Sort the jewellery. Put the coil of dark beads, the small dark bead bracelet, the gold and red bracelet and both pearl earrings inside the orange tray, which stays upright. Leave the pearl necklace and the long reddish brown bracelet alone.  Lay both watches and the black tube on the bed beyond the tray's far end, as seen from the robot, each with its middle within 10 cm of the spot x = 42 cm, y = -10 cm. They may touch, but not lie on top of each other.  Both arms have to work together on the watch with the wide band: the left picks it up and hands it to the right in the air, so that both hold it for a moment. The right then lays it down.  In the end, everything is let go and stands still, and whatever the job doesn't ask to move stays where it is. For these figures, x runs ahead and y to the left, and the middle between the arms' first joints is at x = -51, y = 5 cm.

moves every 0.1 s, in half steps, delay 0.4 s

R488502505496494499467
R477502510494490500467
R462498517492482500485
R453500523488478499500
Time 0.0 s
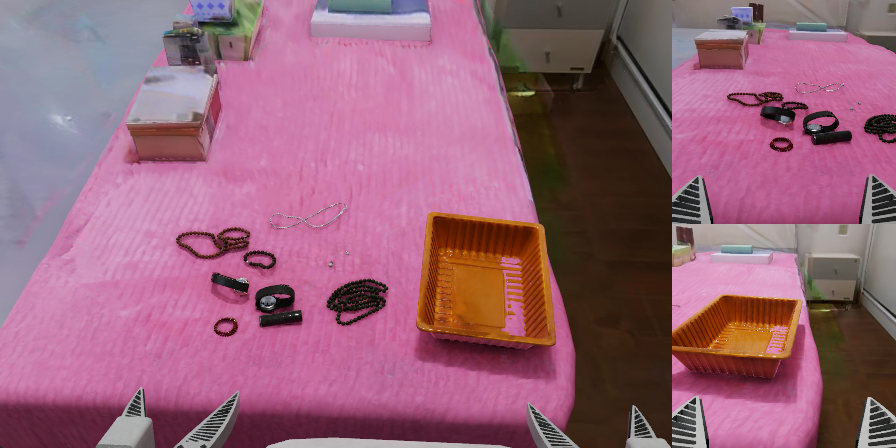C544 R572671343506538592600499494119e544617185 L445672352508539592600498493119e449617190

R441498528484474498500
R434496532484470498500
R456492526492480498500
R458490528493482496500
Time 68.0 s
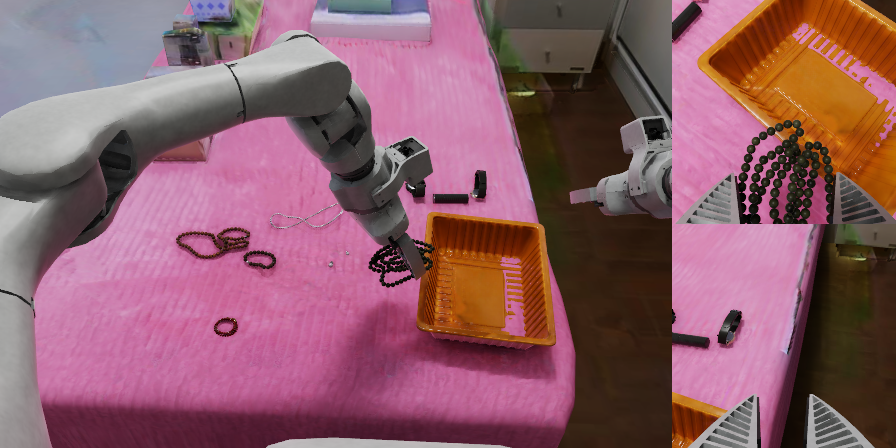C544 R601661436492570571599499512035e624601297 L524668409532593520552500414073e439561343

L565510488
L570520485
L554518485
L545528487
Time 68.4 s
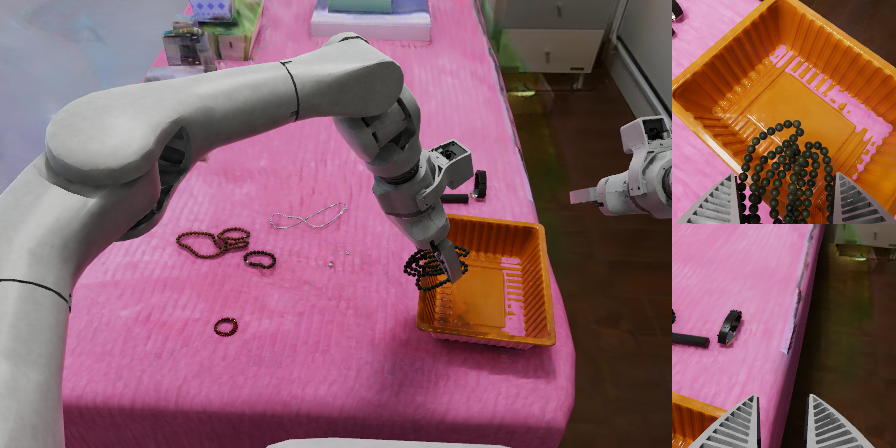C544 R601661436492570571599499512035e624601297 L537668407532593520552500414073e452560343

L546542489e554520489
L540556490e548526492
L534550490
L514534493
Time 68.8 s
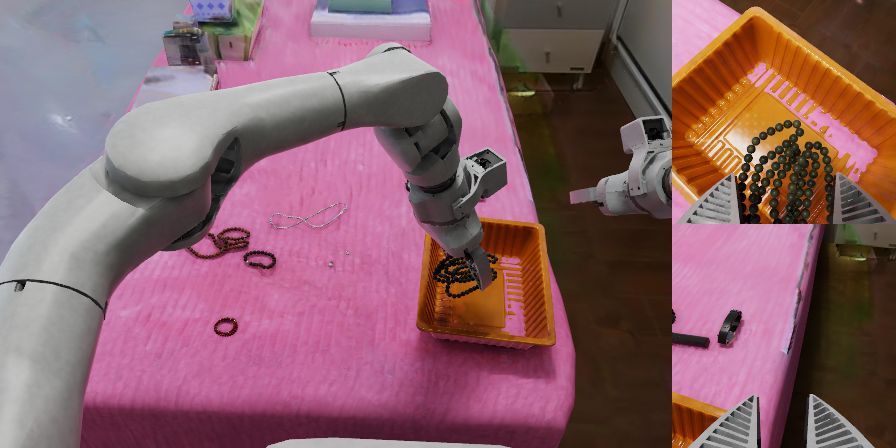C544 R601661436492570571599499512035e624601297 L548671405532593520551500414073e463563341

L505532495
L502536499
L503530497
L502526499
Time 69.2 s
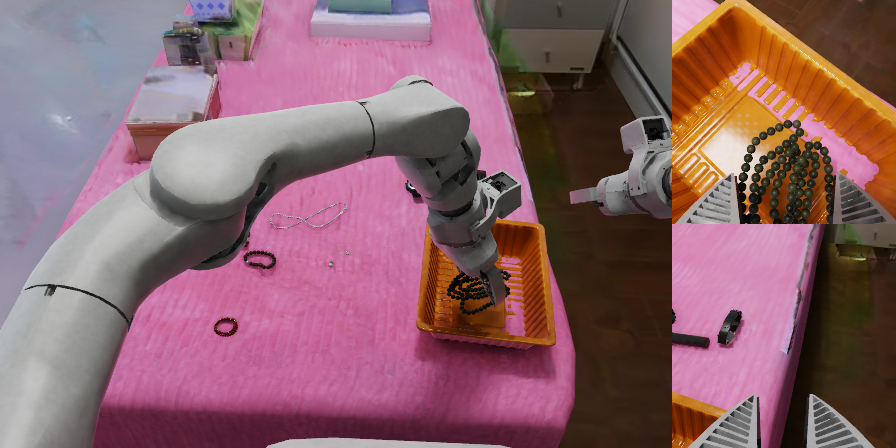C544 R601661436492570571599499512035e624601297 L554681404532593519552500414073e470567340

L502524499
L502524499
L502514499
L502512499
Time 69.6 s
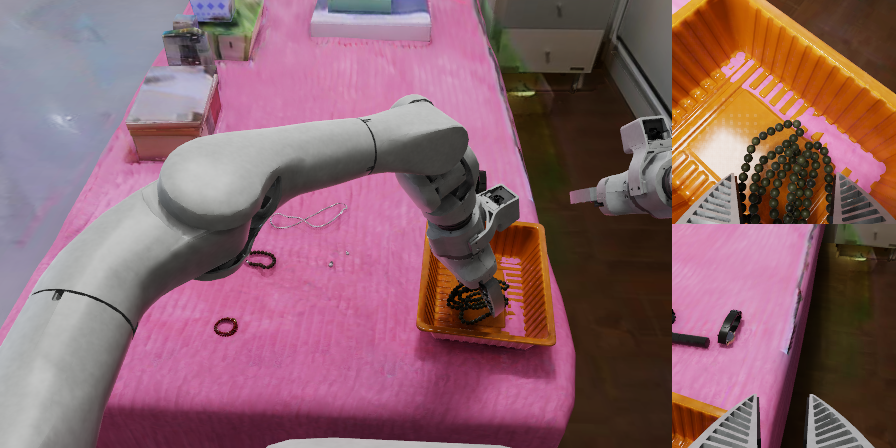C544 R601661436492570571599499512035e624601297 L554686404532593519551500414073e471571341

L502512499
L502514499
L502512499
L502512499
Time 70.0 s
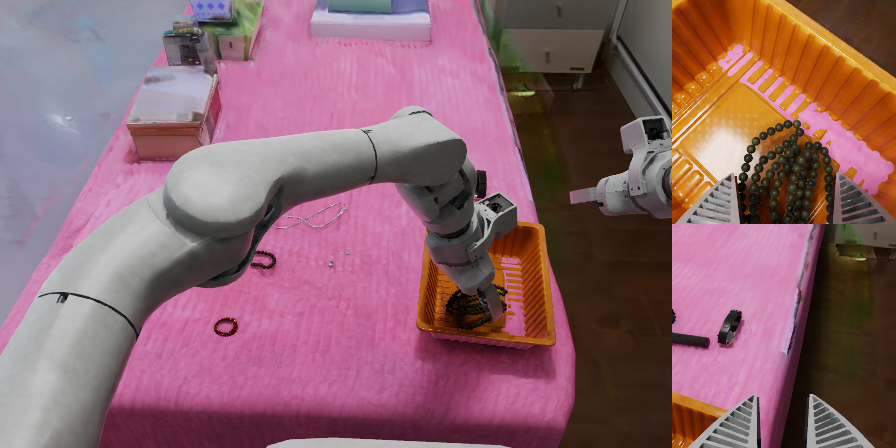C544 R601661436492570571599499512035e624601297 L554690404532593519551500414073e471573341

L502512499
L502510499
L502504499
L502502501
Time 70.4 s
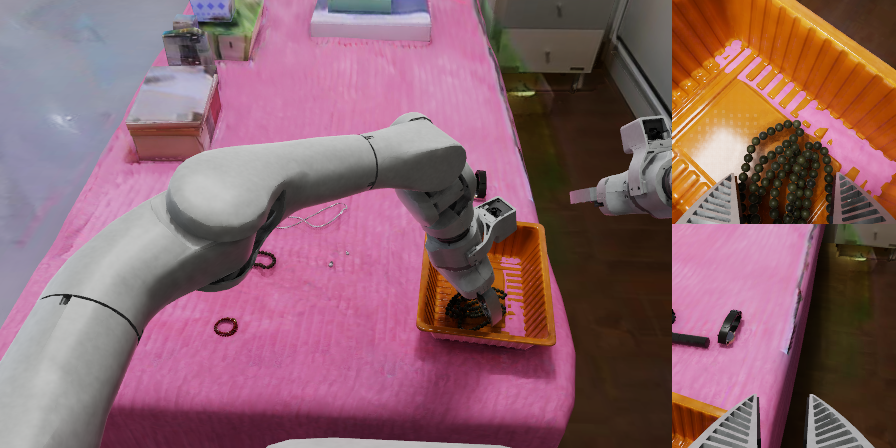C544 R601661436492570571599499512035e624601297 L555692404532593519551500414073e472574341

hold
hold
hold
hold
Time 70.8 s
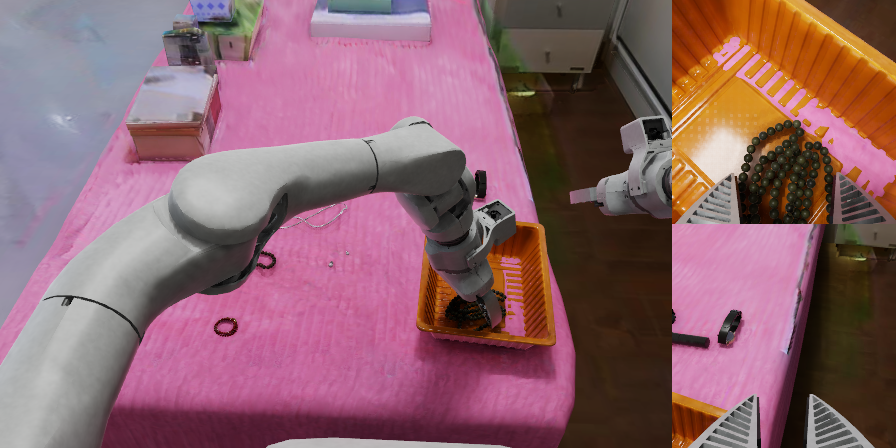C544 R601661436492570571599499512035e624601297 L555693404532593519551500414073e472575341

L501502498502500501515
L501500498502500501515
L502500494498500499509
L503498495
hold
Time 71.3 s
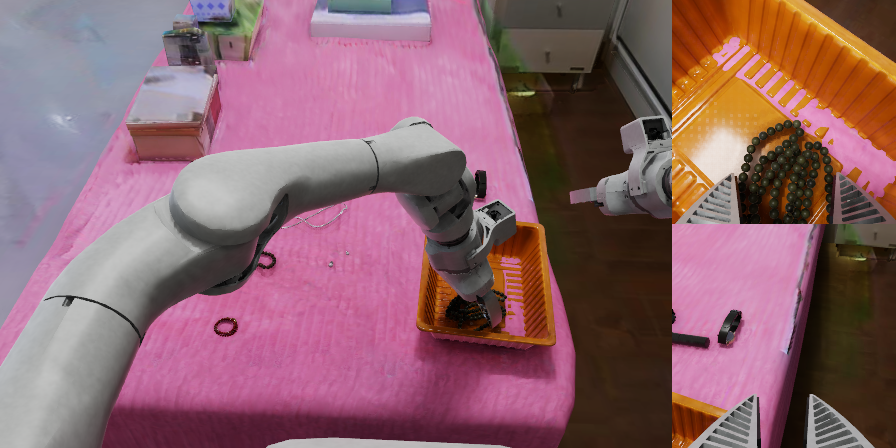C544 R601661436492570571599499512035e624601297 L555693404532593520551501414075e472575341

hold
L501488498
L501478498
L502460499
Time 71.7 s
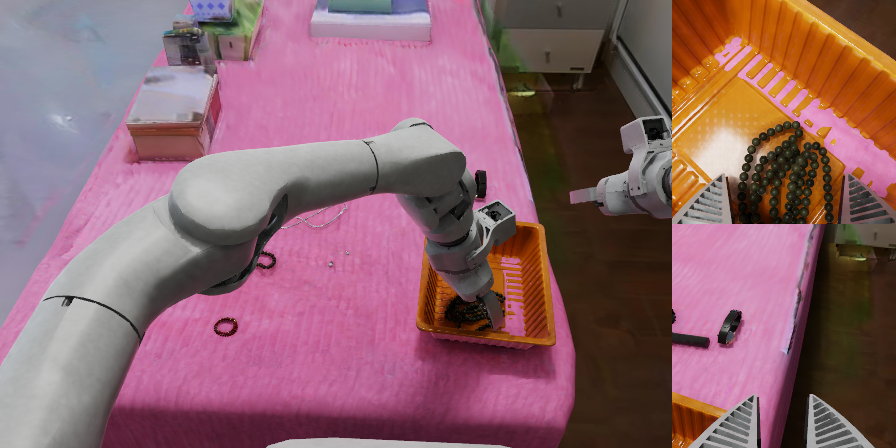C544 R601661436492570571599499512035e624601297 L555693404532593520551501414086e472575341

L502450499
L500438500502496501500
L498428499502494501500
L483420502501494498500
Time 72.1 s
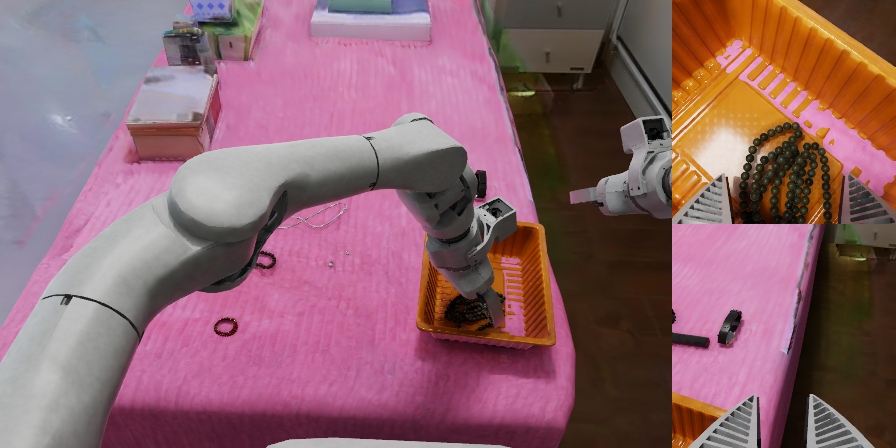C544 R601661436492570571599499512035e624601297 L555691404532593520551500414086e472573341

L469414508502492499500
L446434515502490501500
L436456516502490499500
L441470514502492499500
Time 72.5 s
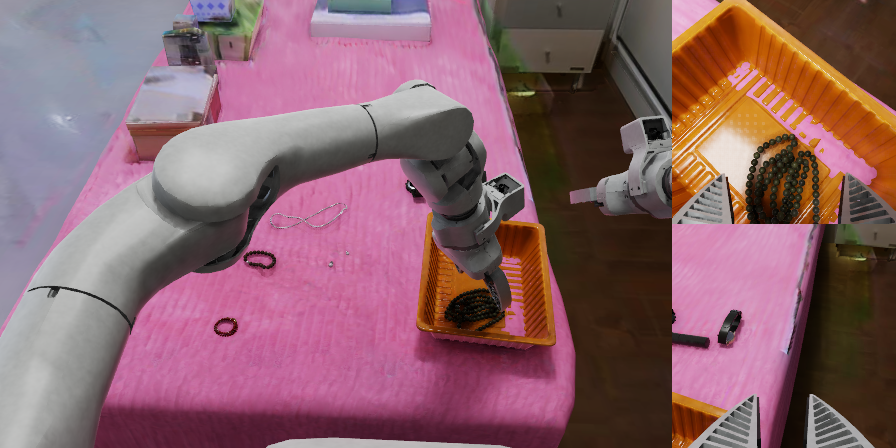C544 R601661436492570571599499512035e624601297 L555678403532593521554500416086e468567341

L440484515501490498500
L436494516501490498500
L438498517502490499500
L436500514501490498500
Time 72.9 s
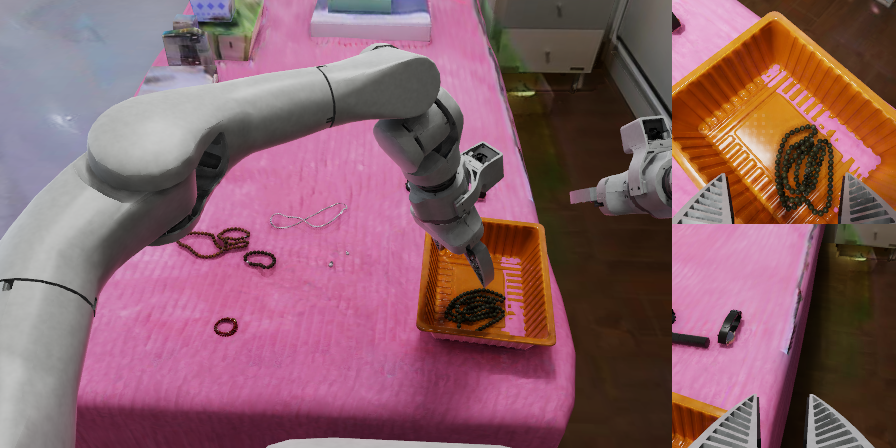C544 R601661436492570571599499512035e624601297 L544667406531592524559501419086e457561342

L432504513501488498500
L436506514501488498500
L437508512501490498500
L431508513501488498500
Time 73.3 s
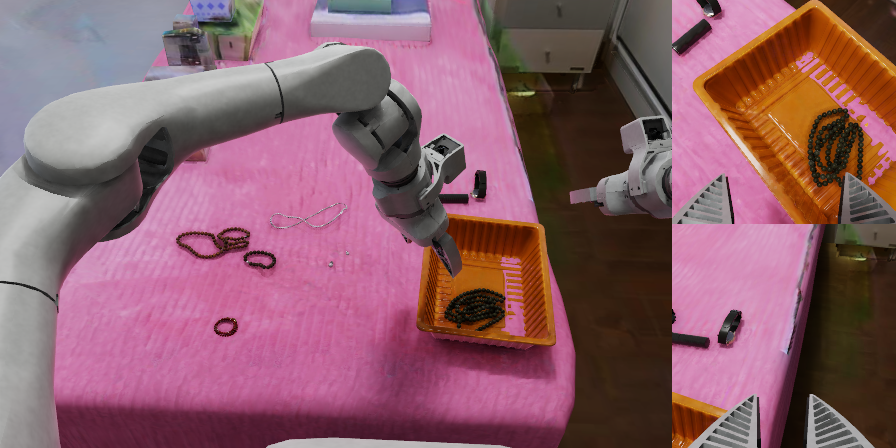C544 R601661436492570571599499512035e624601297 L532666409530592527564502424086e445560343

L435508512501488498500
L437508511501490498500
L433510511501488498500
L434508514502488499500
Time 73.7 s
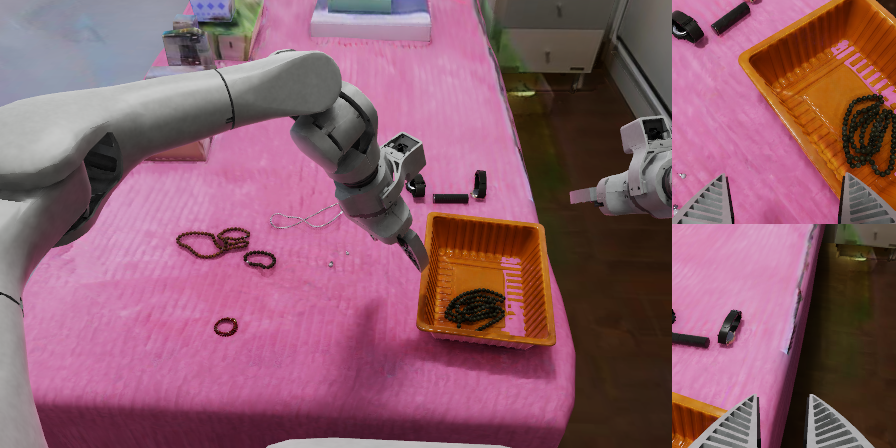C544 R601661436492570571599499512035e624601297 L521667412529591530569502428086e435561342

L434508514502490499500
L431510513502490499500
L435508512501490498500e453522484
L435508512501488498500e455524484
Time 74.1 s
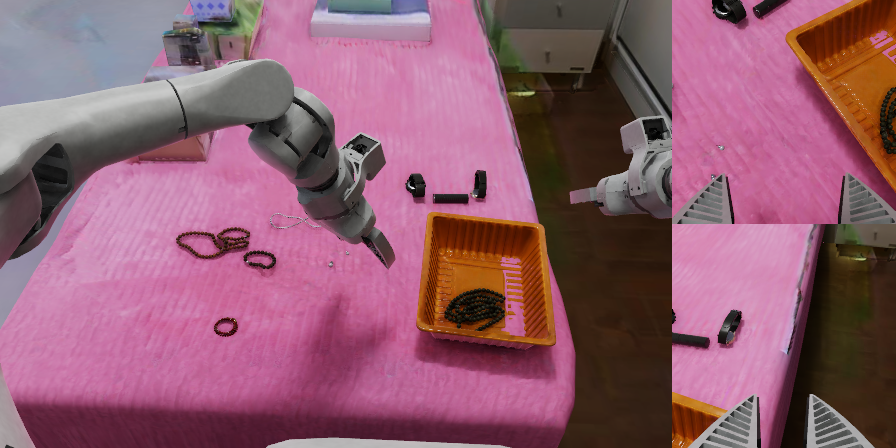C544 R601661436492570571599499512035e624601297 L506668415527590533576501435086e423562340

L427516510500488500500
L433512511500490500500
L436508514502492499500
L432508513502492499500
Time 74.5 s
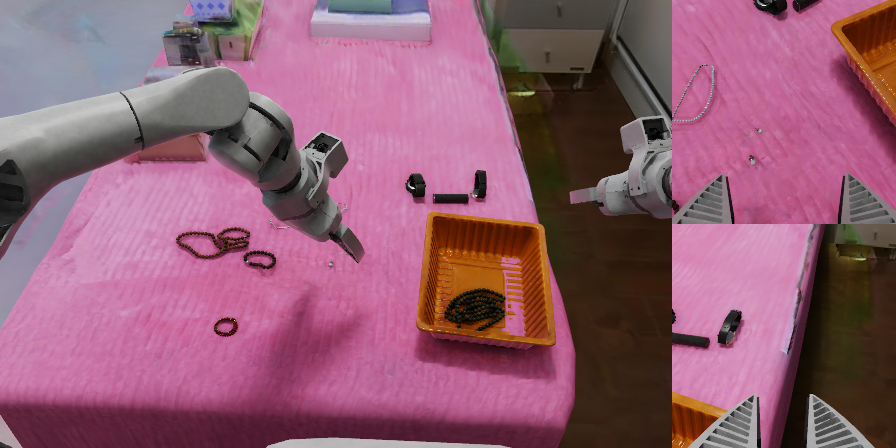C544 R601661436492570571599499512035e624601297 L493669418526589537580501440086e414565337

L437508511501492498500
L437508512501492498500
L432510513500492500500
L444510510500492500500
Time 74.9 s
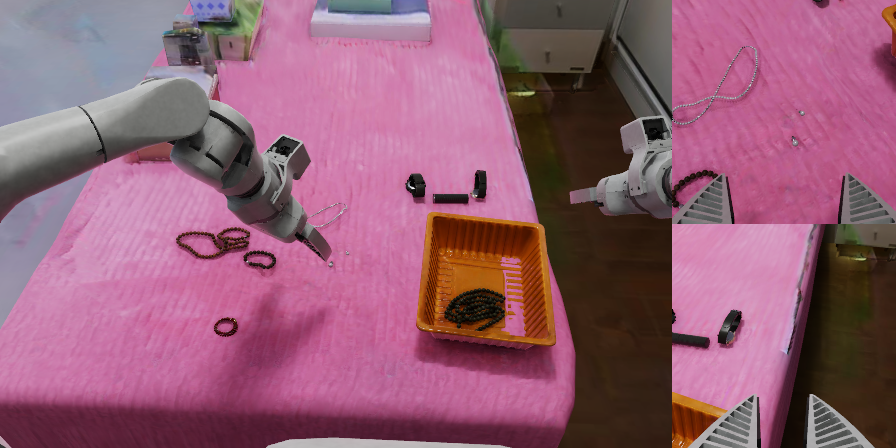C544 R601661436492570571599499512035e624601297 L479671421524589539584501446086e406567333

L450510508500494500500e479518486
L454510509e483518487
L458518503498496499500
L475512502
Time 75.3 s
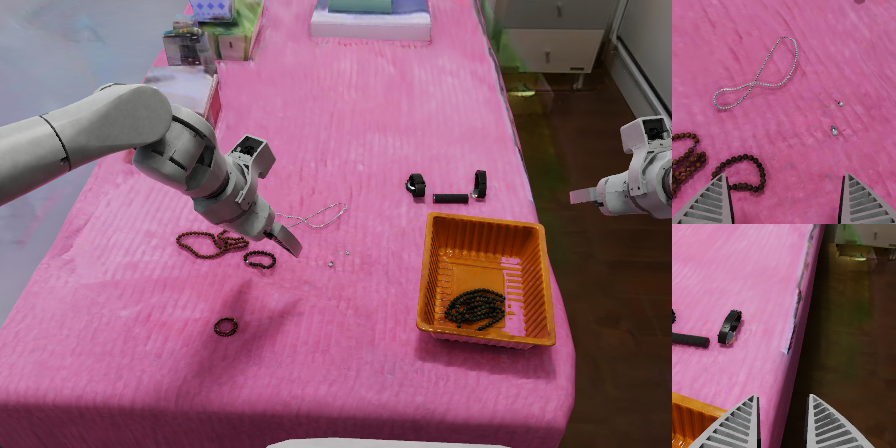C544 R601661436492570571599499512035e624601297 L467673424522588541587501451086e401568329

L482508506
L483508510
L483508510500496500500
L486508507
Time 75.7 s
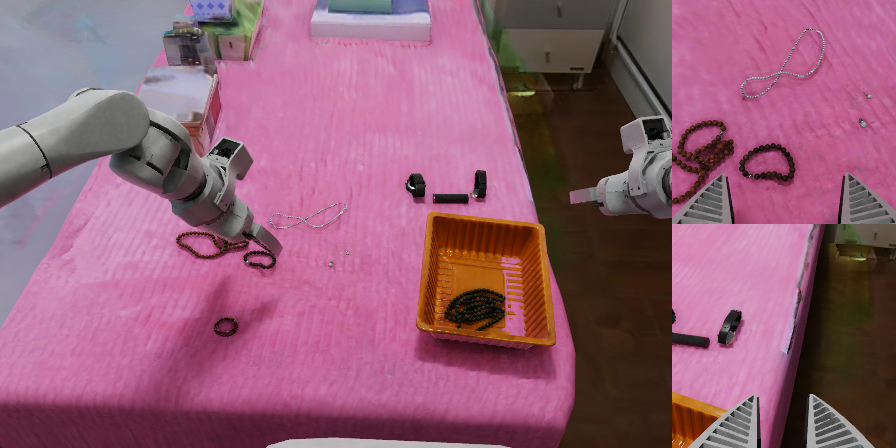C544 R601661436492570571599499512035e624601297 L460674426522588541588501453086e398571327

L489506503
L495508503
L498510506
L501512504
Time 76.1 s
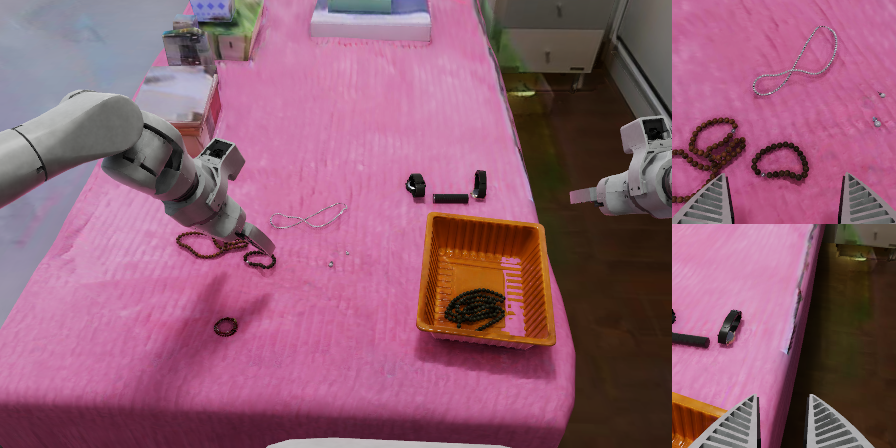C544 R601661436492570571599499512035e624601297 L456676427521588542589501454086e398571327

L503510505
L501508502
L499504502
hold
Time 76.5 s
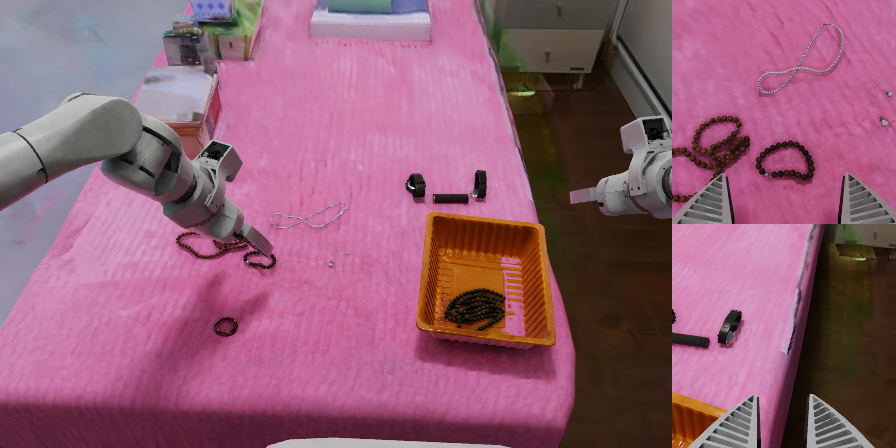C544 R601661436492570571599499512035e624601297 L455677428521588542589500455086e398572327

hold
hold
L499506502502500501495
L501510502502500501495
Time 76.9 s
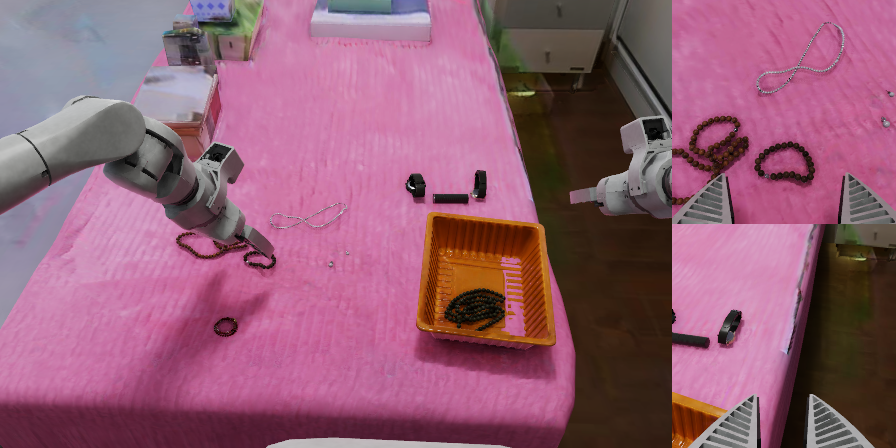C544 R601661436492570571599499512035e624601297 L455678429521588542589500455086e398572328

L503516503500502500493
L502518507500502500493
L506522510500502500493
L506526510
L508528510
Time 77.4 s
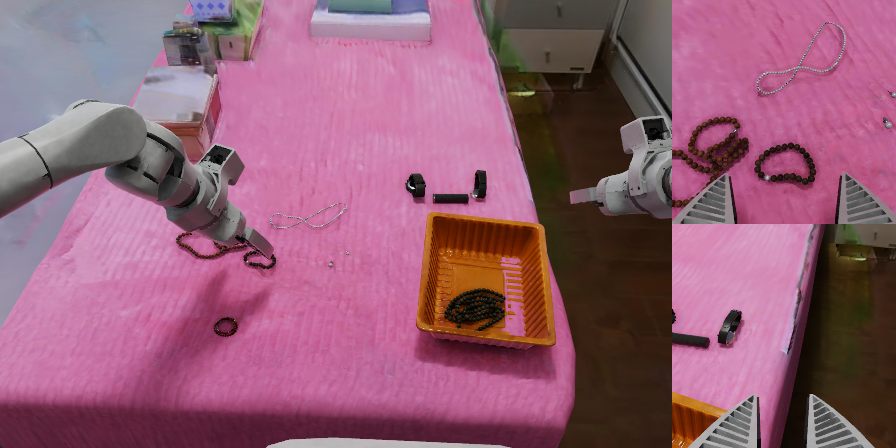C544 R601661436492570571599499512035e624601297 L455680429521588542589501454080e398573328

L508528510
L506526510
L506526508
L506522508
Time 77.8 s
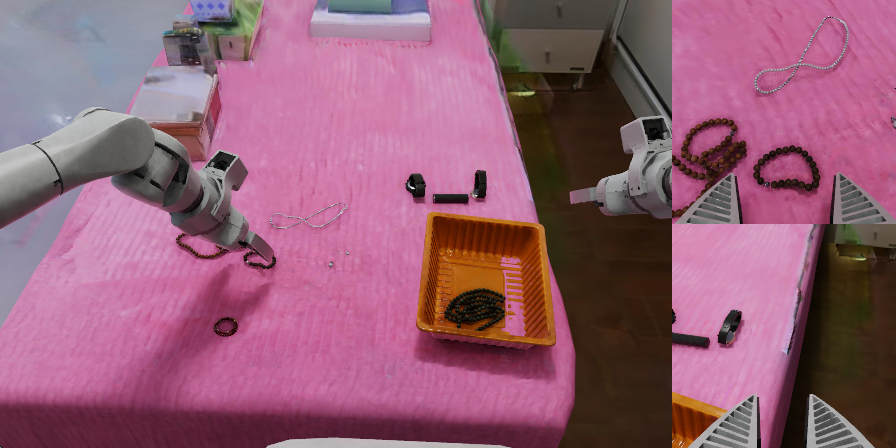C544 R601661436492570571599499512035e624601297 L456684431521588542588501453073e400575330

L506520508
L503512505
L503510503
L503510505
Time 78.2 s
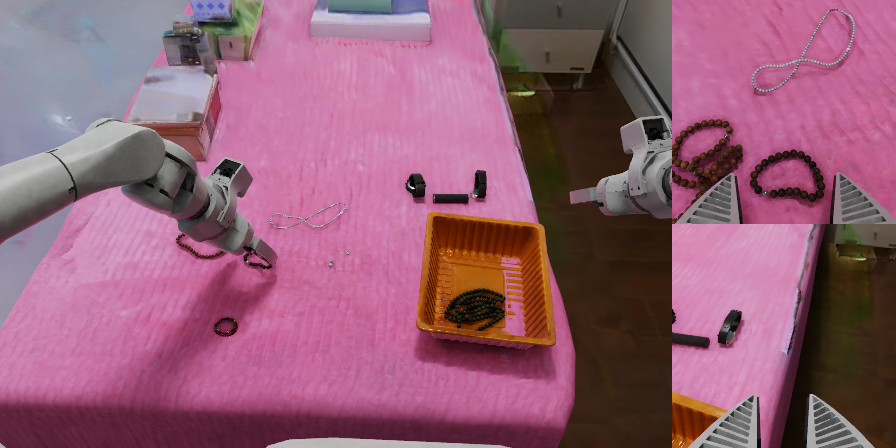C544 R601661436492570571599499512035e624601297 L457689433521588542588501453073e403577332

L501510502
L502508501
L501510502
L499508502
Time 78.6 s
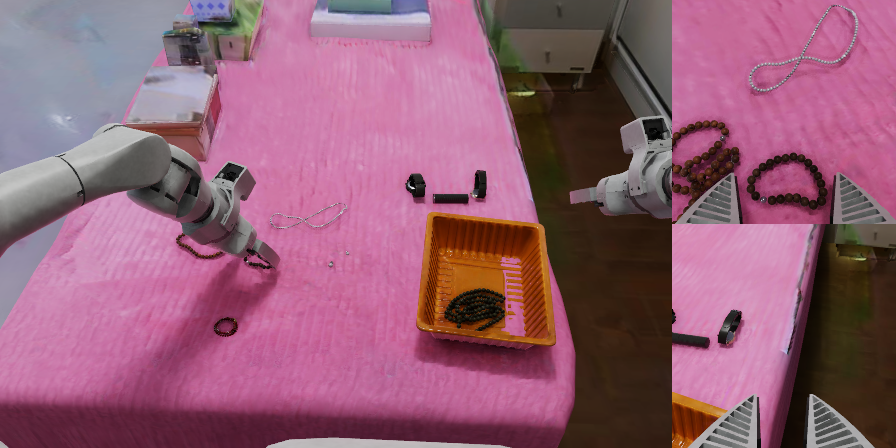C544 R601661436492570571599499512035e624601297 L458692434521588542588501453073e404579333

L500506500
L500506500
L500506500
L500504500
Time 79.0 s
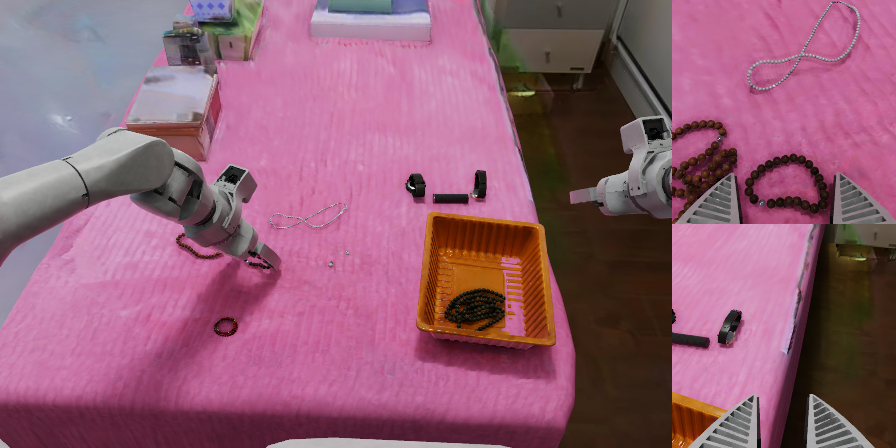C544 R601661436492570571599499512035e624601297 L458694435521588542588501453073e405579334

L500504500
L500504500
hold
hold
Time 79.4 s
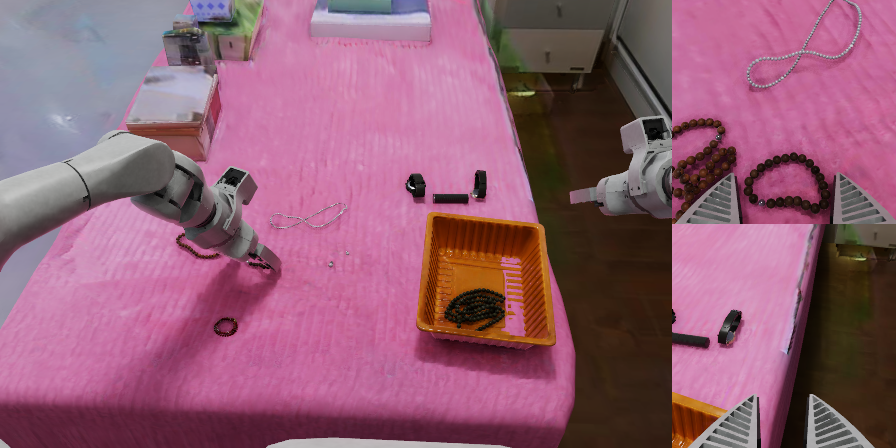C544 R601661436492570571599499512035e624601297 L458695435521588542588501453073e405580334

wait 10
L500502500500502500495
L500502500500502500495
L501502498500500500492
L501500498500500500492
L501500496500500500492
L501502496500500500492
L501502498500500500495
L501500498498500499495
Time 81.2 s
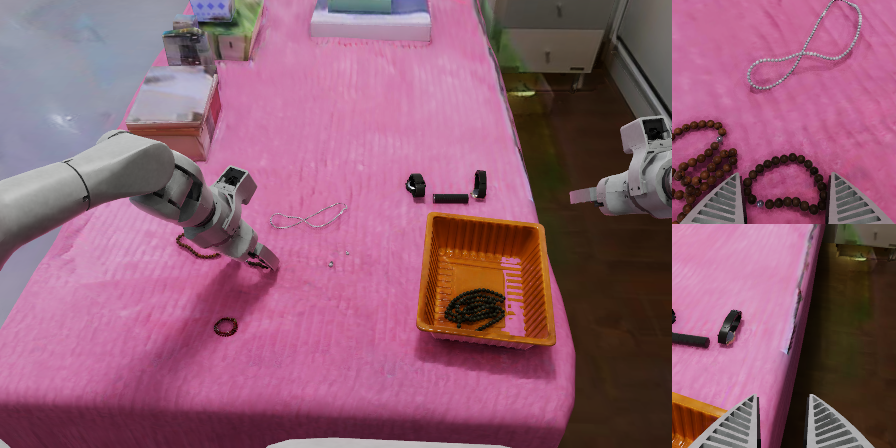C544 R601661436492570571599499512035e624601297 L458694435522588542588501453065e405580334

L501500498498500499506
hold
hold
hold
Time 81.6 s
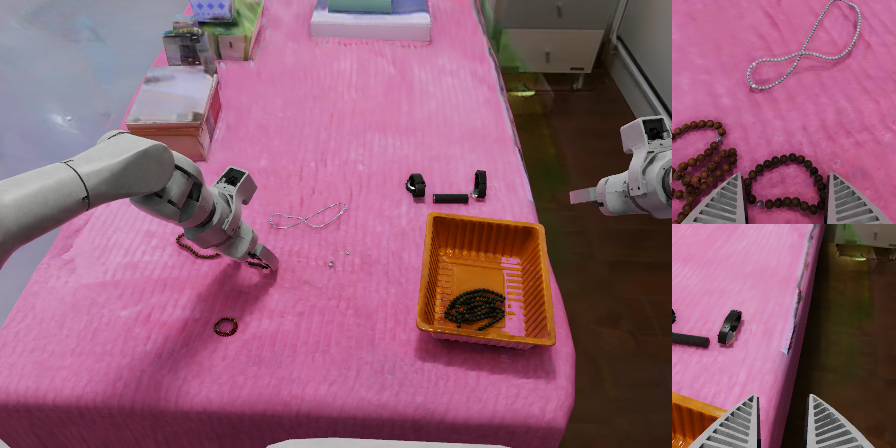C544 R601661436492570571599499512035e624601297 L458694435522588542588501453063e405580334

L501490496
L501478498
L502458499
L502446499
L513434499
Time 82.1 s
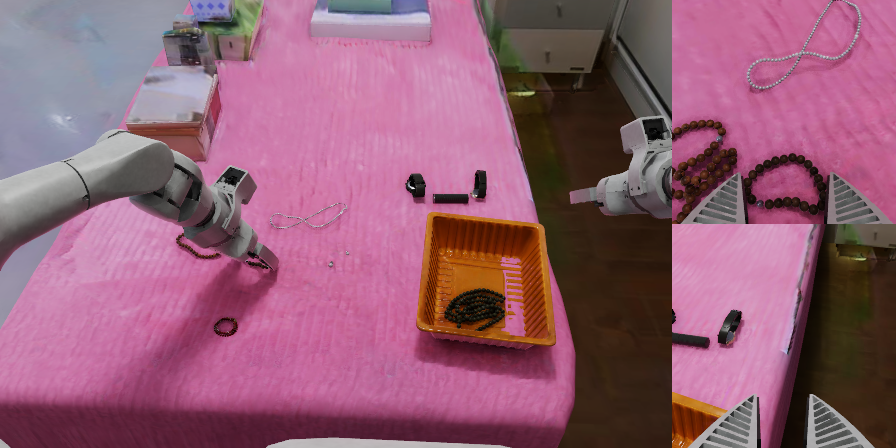C544 R601661436492570571599499512035e624601297 L458694435522588542588501453063e405579334

L523428498
L545438495502500499500e501488498
L562452493e505496503
L556478484
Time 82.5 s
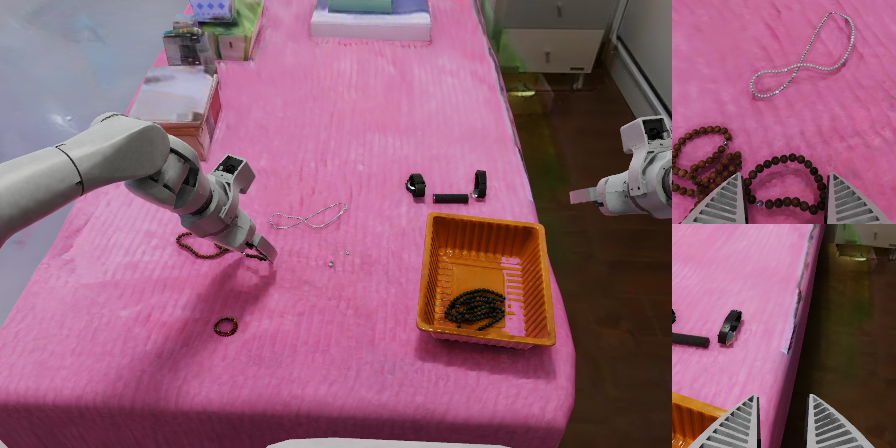C544 R601661436492570571599499512035e624601297 L458687434522588541588501453063e405576333

L562486485500502500500
L571486488
L573486488
L575490489502502499500
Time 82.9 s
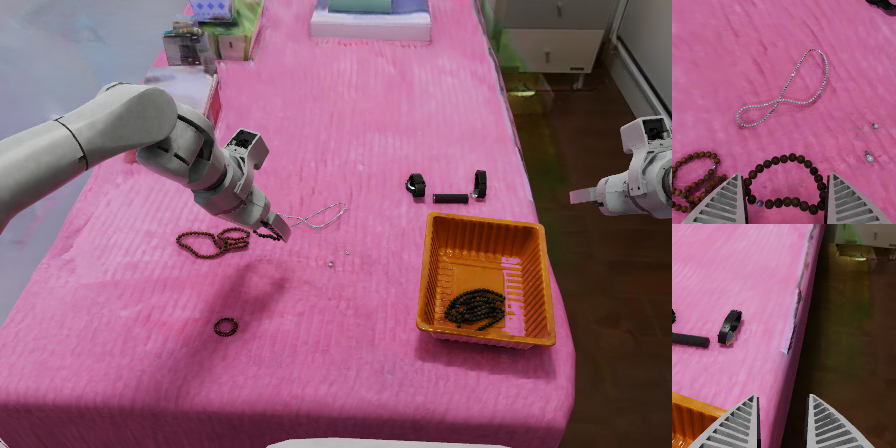C544 R601661436492570571599499512035e624601297 L466676434522588543589501454063e406573334

L577492489
L576494487
L575494489501502496500e527518515
L575492489e527520515
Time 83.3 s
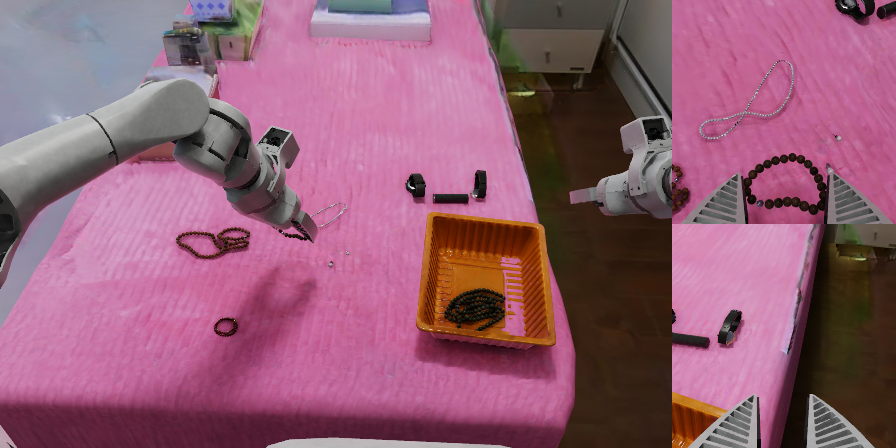C544 R601661436492570571599499512035e624601297 L479674432521587543589501454063e410573336

L569504483501500498500
L571500488
L578494487
L571494488
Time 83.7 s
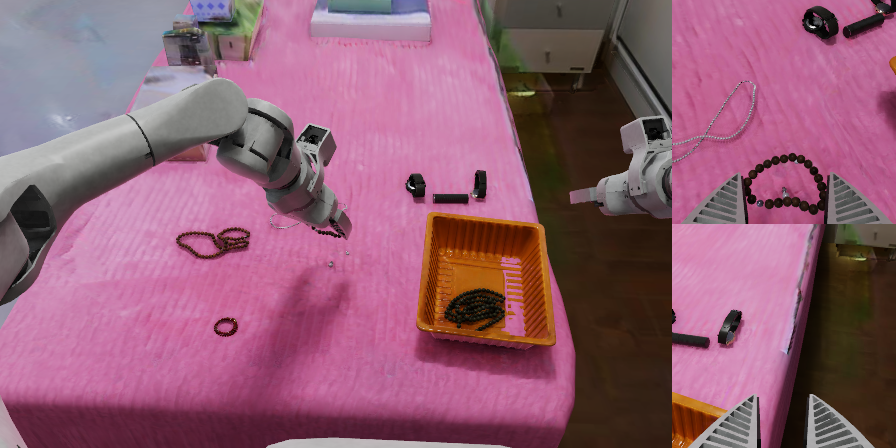C544 R601661436492570571599499512035e624601297 L493672431523586545588501453063e416575340

L571494488502502499500
L573494488
L569496487
L569496487501500498500
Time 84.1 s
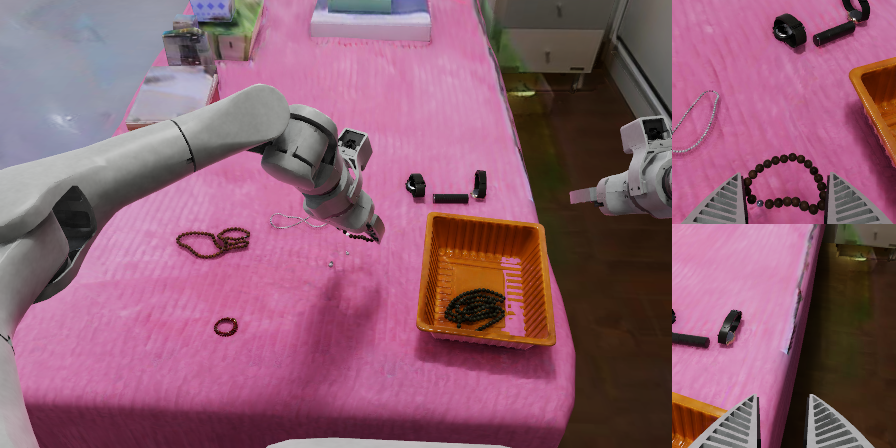C544 R601661436492570571599499512035e624601297 L507672429523586545588501453063e423577343

L573494488
L571496488e554486506
L571496488501500498500e557482502
L577484491
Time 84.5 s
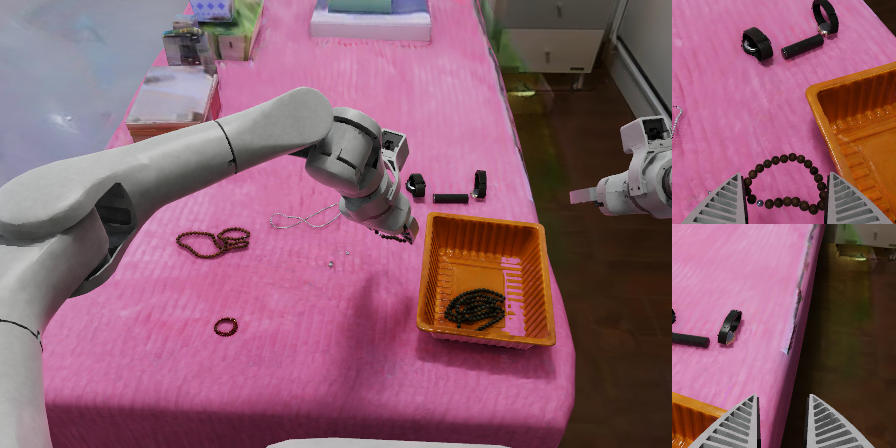C544 R601661436492570571599499512035e624601297 L520670427524585547588501453063e433577345

L571486490502500499500
L569492489
L573496488502500499500
L559496488
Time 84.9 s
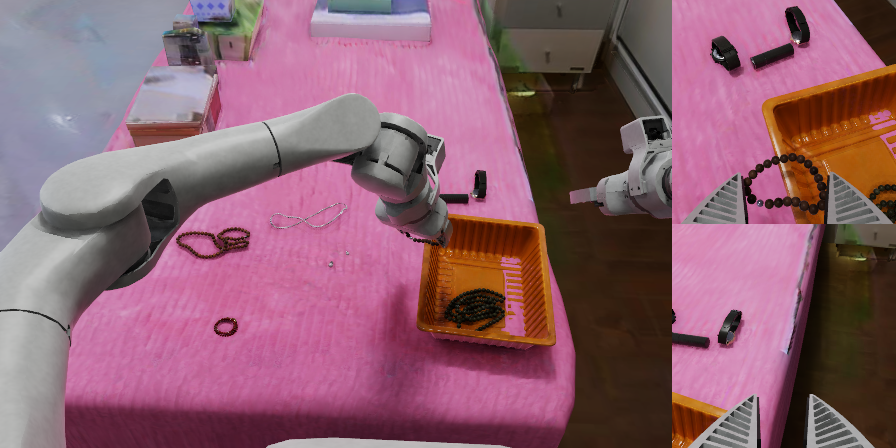C544 R601661436492570571599499512035e624601297 L534670425524585547588501453063e444576346

L556508490e556488490
L562520491e570492483
L551502493
L539518492
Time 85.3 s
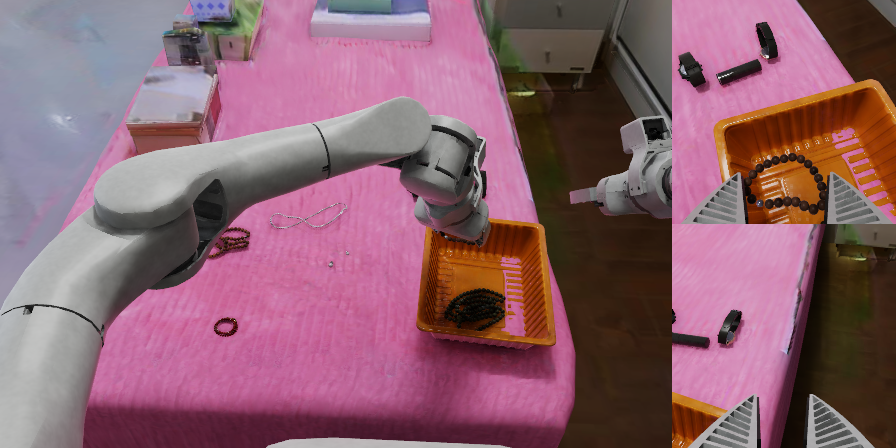C544 R601661436492570571599499512035e624601297 L548669423525584549588501453063e455575345

L536538495502500499500
L531550492
L520554493
L509534496
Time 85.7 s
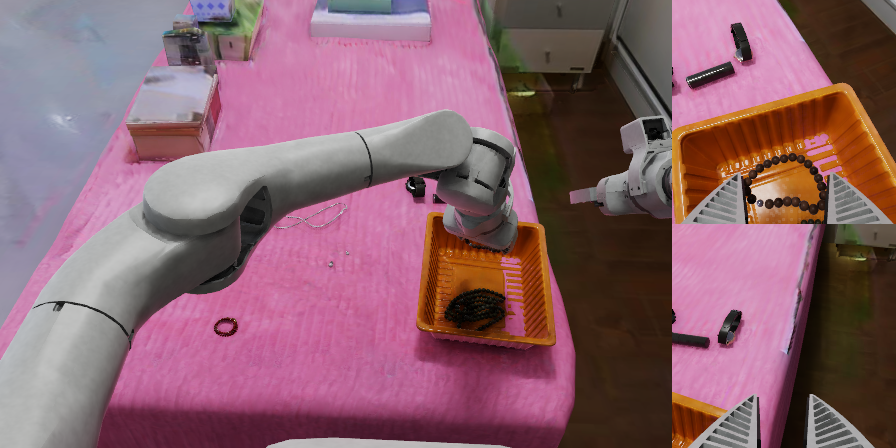C544 R601661436492570571599499512035e624601297 L557672422525584549588501453063e465575343

L503528497
L500530500
L500526500
L501522498
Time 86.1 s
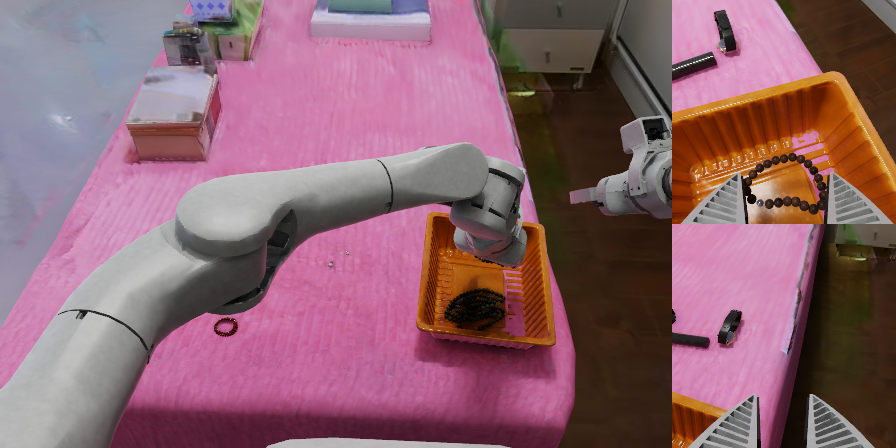C544 R601661436492570571599499512035e624601297 L563681421525583550588501453063e472580341

L501520498
L501520498
L500512500
L500510500
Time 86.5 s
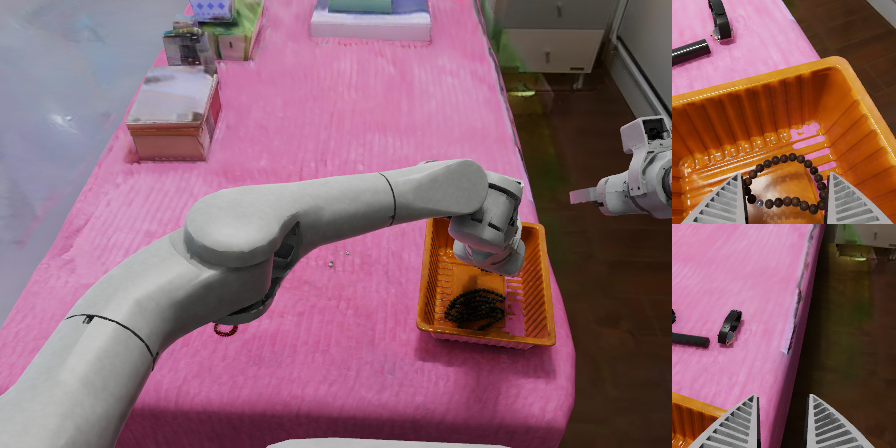C544 R601661436492570571599499512035e624601297 L563686421525583550588501453063e473583341

L500510500
L500512500
L500510500
L500508500
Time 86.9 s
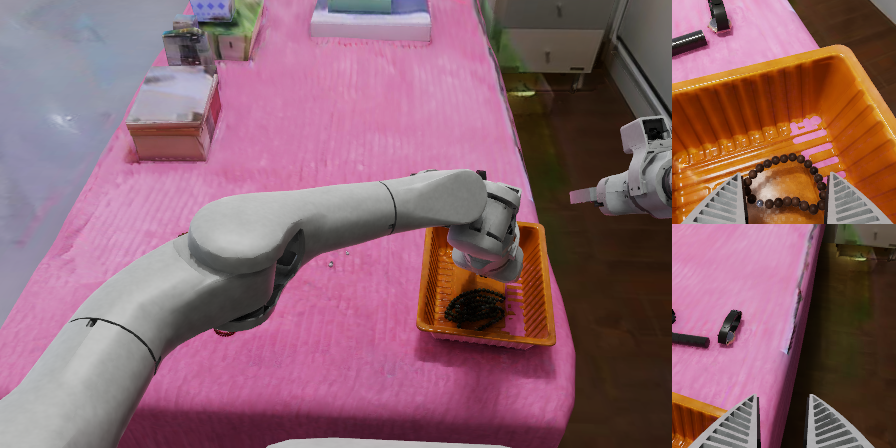C544 R601661436492570571599499512035e624601297 L563689421526583550588501453063e474584340

L500508500
L500506500
hold
hold
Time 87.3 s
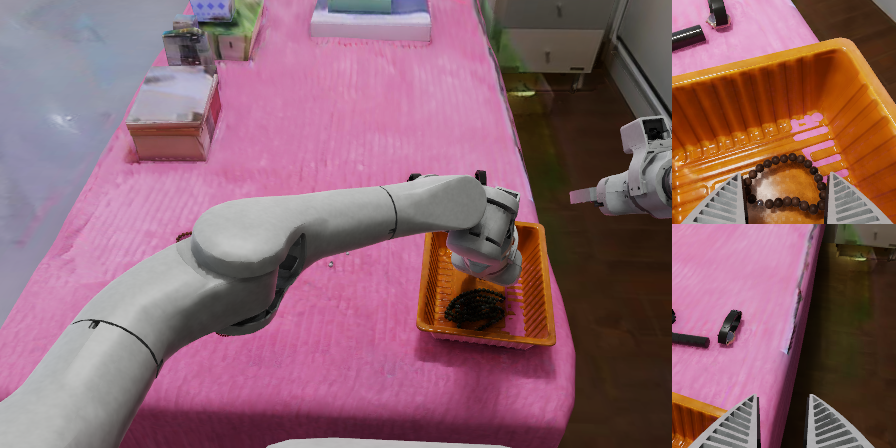C544 R601661436492570571599499512035e624601297 L563692421525583550588501453063e474586340

hold
L500500500500500500515
L500500500500500500515
L500500500500500500509
